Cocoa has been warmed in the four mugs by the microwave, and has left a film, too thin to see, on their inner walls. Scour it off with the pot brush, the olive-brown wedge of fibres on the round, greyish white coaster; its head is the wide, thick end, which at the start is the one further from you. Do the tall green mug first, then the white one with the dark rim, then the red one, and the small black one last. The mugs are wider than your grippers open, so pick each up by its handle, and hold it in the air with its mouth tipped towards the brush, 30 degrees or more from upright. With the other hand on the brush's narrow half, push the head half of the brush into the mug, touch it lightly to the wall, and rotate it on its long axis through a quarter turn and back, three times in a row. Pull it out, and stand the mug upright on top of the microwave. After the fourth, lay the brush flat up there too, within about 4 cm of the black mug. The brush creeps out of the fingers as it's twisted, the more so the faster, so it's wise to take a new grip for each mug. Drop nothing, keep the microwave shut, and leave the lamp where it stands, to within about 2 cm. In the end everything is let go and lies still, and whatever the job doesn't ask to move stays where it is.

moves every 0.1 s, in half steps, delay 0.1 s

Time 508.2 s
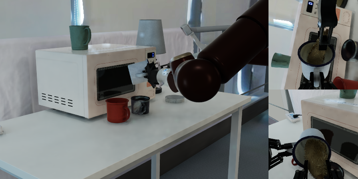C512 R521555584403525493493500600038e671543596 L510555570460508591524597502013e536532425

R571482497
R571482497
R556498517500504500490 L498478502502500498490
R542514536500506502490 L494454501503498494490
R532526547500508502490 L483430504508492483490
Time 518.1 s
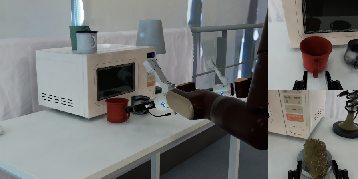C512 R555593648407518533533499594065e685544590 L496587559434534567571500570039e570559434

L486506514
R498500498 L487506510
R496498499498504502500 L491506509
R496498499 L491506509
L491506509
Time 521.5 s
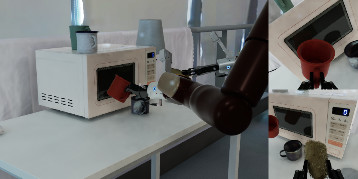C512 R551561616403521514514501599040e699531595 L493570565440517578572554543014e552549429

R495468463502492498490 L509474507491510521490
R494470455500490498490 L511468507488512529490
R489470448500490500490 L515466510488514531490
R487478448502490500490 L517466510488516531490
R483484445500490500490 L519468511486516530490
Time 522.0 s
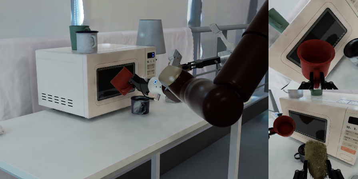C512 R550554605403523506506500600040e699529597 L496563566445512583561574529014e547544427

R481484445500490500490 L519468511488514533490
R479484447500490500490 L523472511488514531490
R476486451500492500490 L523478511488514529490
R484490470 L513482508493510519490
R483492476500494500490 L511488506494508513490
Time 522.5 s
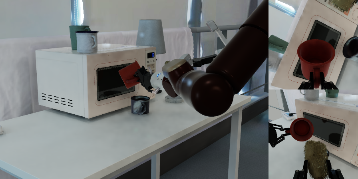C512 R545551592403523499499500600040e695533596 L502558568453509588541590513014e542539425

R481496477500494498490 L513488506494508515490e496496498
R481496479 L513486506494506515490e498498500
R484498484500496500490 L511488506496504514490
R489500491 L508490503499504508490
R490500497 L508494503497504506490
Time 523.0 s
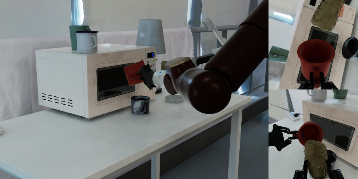C512 R541550587403524495494500600040e691536596 L505556569458508590531595506014e540537425

R488502496 L509492505497504508490
R486504496 L511492506499504510490
R484504496500498500490 L511494506497502508490
R486502496 L509494505497502506490
R494500501 L505490505
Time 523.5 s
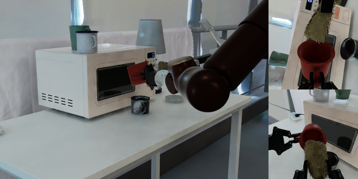C512 R537550585403524493493500600040e688538596 L508556570460509591525597502014e540536425

L500492502
L500494502
L500494502
L500496500
hold
hold
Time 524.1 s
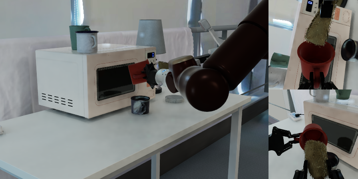C512 R537550585403524493493500600040e686538596 L509555570460508591525597502014e539536425

hold
R484506496
R469510492
R451512490
R444512493
R462506495
R468504498
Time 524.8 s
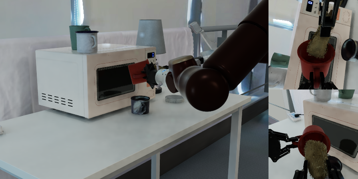C512 R527553584403524493493500600040e677543595 L509555570460508591525597502014e539536425

R466506502
R466506500
R478504499
R484502500
R483502504
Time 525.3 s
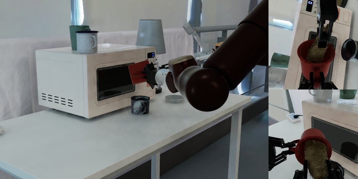C512 R521554584403524493493500600040e671545594 L509555570460508591525597502014e539536425

R483502504
R485502504
R488502502
R489500505
R491500509
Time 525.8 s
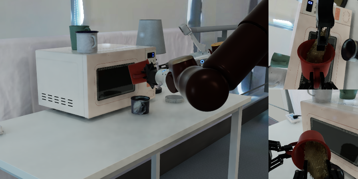C512 R518555586403524493493500600040e668545594 L509555570460508591525597502014e539536425

R495500507
R499500506
R499500506
R499500506
R499500506
R499500506
R499500504
R499500504
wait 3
R500500502478506497490 L499496504
R500500502458510497490 L497494506
R502502502434516495490 L497490510
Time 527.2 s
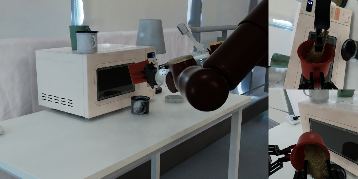C512 R517554586403524493495511599040e666547592 L509555571460508591525597502014e539536425

R502504500416522495490 L494490511
R502504500408524494490 L494490513
R502504498406524494490 L494492515
R502502500406524494490 L494494517
R500502498406524494490 L496498516
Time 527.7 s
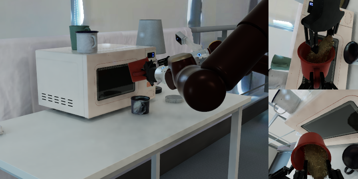C512 R517555587403524493515578560040e663557576 L508554574461509592525597502014e539537428

R500502498408524496490e466528405 L496500516
R500500498410524496490e470518417 L498502516
R501502496426518496490 L498502512
R500500498446512497490 L499502510
R501498496492502501490e514498520 L498498504
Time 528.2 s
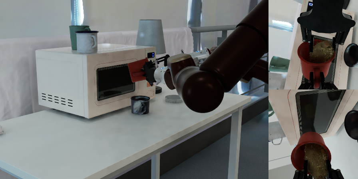C512 R517555587403524493525596486040e656562559 L508555577460509591525597502014e538538431

R499498496534492504490e533492559 L498492498
R501500492568480505490 L499492492
R499498492586476505490 L498492488
R499500492592476506490 L498494486
R499500490592474506490 L498494484
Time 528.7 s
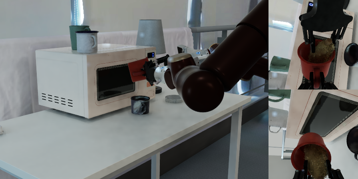C512 R517555587403523495519589543039e662558573 L508554575461509592524597501014e538538429

R501500490592474504490 L498498484
R501500494594474504490 L498500484
R501498496592476506490 L500504486
R502500496590476506490 L500506488
R502500496572480503490 L499508490
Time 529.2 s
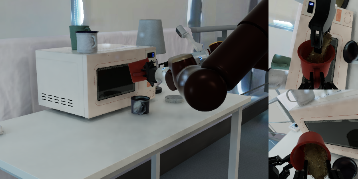C512 R517555587403524493502532595039e666550589 L509554572461508592524597502014e539537426

R500500498556486503490 L499508492
R500498498508498501490e500500500 L497504496
R502500496464508497490 L496500499
R502500498434516495490 L495496505
R500500498416520495490 L493490509
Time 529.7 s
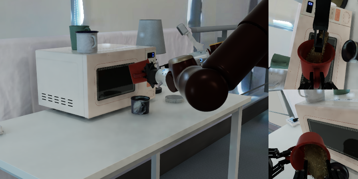C512 R517555586403524493499523597039e666548591 L509555571461509592525597502014e539536426

R500500500408524494490 L492488513
R502504498406524494490 L492492513
R502502498406524496490 L494494515
R502502498408522496490 L494496515
R500502498446512497490e480522437 L497496510
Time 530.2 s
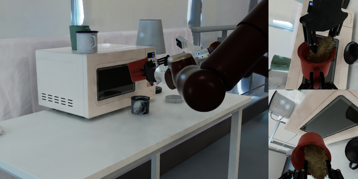C512 R517555587403524493519587545039e662558573 L508554575461509591525597502014e539537428

R500502498448514497490e477516441 L499500510
R501500496422520496490 L498502514
R501500494448512497490 L499500510
R500498498466508500490 L497500508
R500498498456512498490e502500496 L499502508
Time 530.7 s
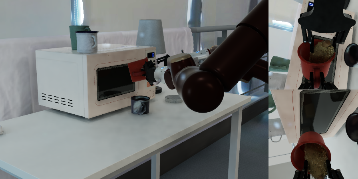C512 R517555587403524493525597494039e656562559 L508554577460509591525597502014e538538431

R499500494472508498490e507500507 L499500506
R499500490
R499496492 L500496502
R499496492
R499496492
R499498494
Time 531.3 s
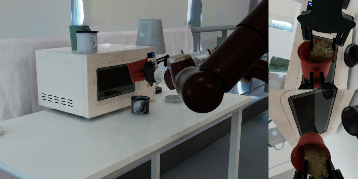C512 R517555587403524494525594478039e657562559 L508555577460509591525597502014e538539431

R499498496
hold
R500500498520494503490 L500498498
R500500498542488503490 L499496496
R500502500566482503490 L499494490
R500502500584480505490e528478576 L498494486
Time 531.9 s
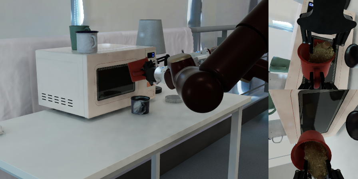C512 R517555586403523493523597501039e659561564 L508554577460508591524597502014e538538431

R502502502592478506490 L498496482
R500502498594474504490 L498498482
R500502500594476504490 L498502482
R500500502594476504490 L500504482
R500500500592476504490 L500508484
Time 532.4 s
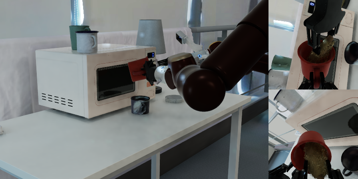C512 R517555586403524493510562578039e665553583 L508553573460508591524597502014e539537428

R499498504590478506490 L500510486
R499498504572482505490 L500512488
R499496504556486503490 L501512490
R499496506508498501490 L501506496
R499494504464510499490 L498502500
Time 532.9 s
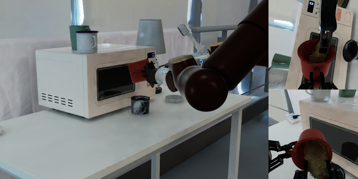C512 R517556586403525493494505600039e667545594 L509554571460508591524597502014e539536426

R499496506434518495490e495544447 L496498503
R499496504416522495490 L495494507
R499494508410526496490 L494494511
R499500508408526494490 L494498511
R499500510406526494490 L494500513
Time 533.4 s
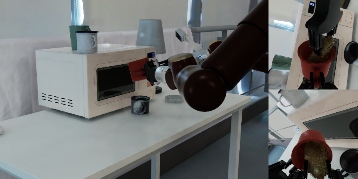C512 R517555585403524492511567574039e664554581 L508553573460508592524597502014e539537427

R501500508406526494490 L496502514
R501502508408526494490 L498504514
R501502506410524494490 L498506514
R501504506428520497490 L499506510
R499504506446516497490 L499504508
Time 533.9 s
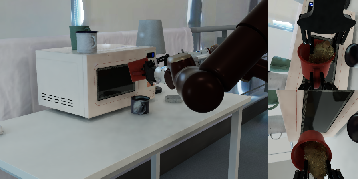C512 R517554586403524493524597496039e658562562 L508554577460508591525597502014e538538430

R499504504492502499490e513496524 L498502502
R500504502534492502490e530490562 L499498496
R502506502568484503490 L497496490
R500502498586478503490 L498496486
R502502500592476504490 L498496484
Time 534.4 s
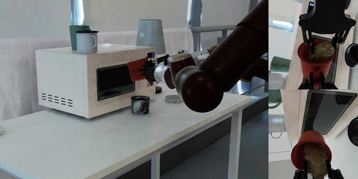C512 R517555586403523494521594525039e661559570 L508553576460508591524597502014e538538430

R500502500592476504490 L500498482
R500502500594476504490 L500502482
R500500500592476506490 L500504482
R500498502554486503490 L500504488
R501498504552488503490 L499508490
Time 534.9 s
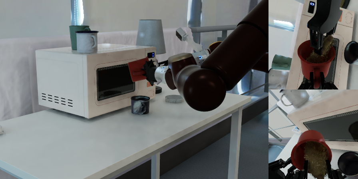C512 R517555586403524493507553584039e666551586 L508553573460508591524597502014e539537427

R499496504578482506490 L500510488
R499498504552486503490 L499510490
R499496504536490503490 L499510492
R497496506544490504490 L501510492
R499496504528494502490e499490510 L501512492
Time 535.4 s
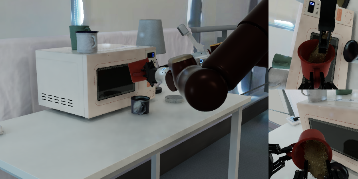C512 R517556586403524493495508600039e667545594 L509554572460508591524597502014e539536426

R499494504508498501490 L501508494
R498494504 L501508496
R498494504 L499508496
R497494506 L499508496
R497494506 L498508498
R498496504 L498506498
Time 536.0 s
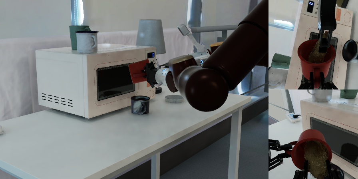C512 R517555586403525493492500600039e667544596 L509555571460508591524597502014e539536425

R499496504
R500498502
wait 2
R515500492
R531502482
R550498484
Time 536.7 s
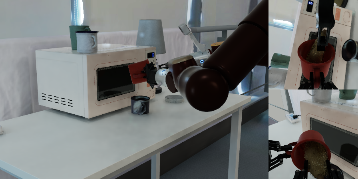C512 R519555586403524493493500600039e669544596 L509555571460508591524597502014e539536425

R566490490
R571486499
R573486497
R558504518500502500490 L500476502502498498490
R544520536500506500490 L498454504503498494490
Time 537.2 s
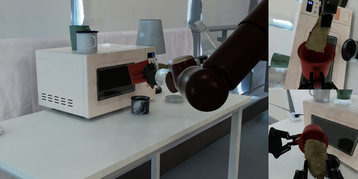C512 R536552587403523494494499600039e685538597 L508555571460509591525597502014e539536426

R532532547498508498490 L495432509508496483490
R528536552498510500490 L488426513512490471490
R523536553500512500490 L490426517512490467490
R524540551500510498490 L489426519514490470490
R521536553500510500490 L483428520514488470490
